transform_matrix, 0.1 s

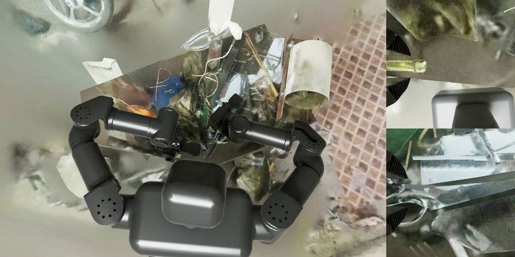R 400 -92 26, 5 -3 -100, -60 -80 -1, 39. L 263 109 27, 0 -1 -100, -100 10 0, 32. Camera 5 3 1254, 30 2 -95, 8 -100 1
right matrix: 0.802 -0.595 0.051 0.400 -0.595 -0.803 -0.026 -0.092 0.057 -0.009 -0.998 0.026; gripper: 0.039
left matrix: -0.098 -0.995 -0.001 0.263 -0.995 0.098 -0.009 0.109 0.009 0.000 -1.000 0.027; gripper: 0.032

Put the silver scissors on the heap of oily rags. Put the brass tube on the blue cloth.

right matrix: 0.803 -0.593 0.053 0.401 -0.592 -0.805 -0.037 -0.095 0.065 -0.002 -0.998 0.015
left matrix: -0.097 -0.995 0.003 0.264 -0.995 0.097 -0.001 0.112 0.001 -0.003 -1.000 0.016; gripper: 0.033
